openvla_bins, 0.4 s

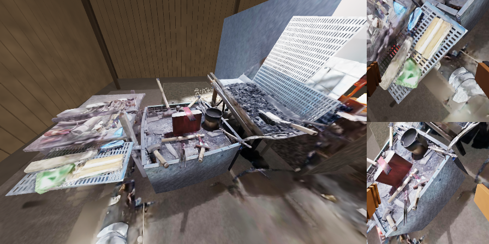R 497 21 228, -2 0 100, 74 67 1, 68. L -485 58 203, 2 31 95, 75 63 -22, 68. Base. Head 0 38. Camera 845, 0 -79 -62

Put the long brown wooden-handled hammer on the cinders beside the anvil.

128 128 128 128 128 128 255 128 128 128 128 128 128 255 143 125 122 128 128
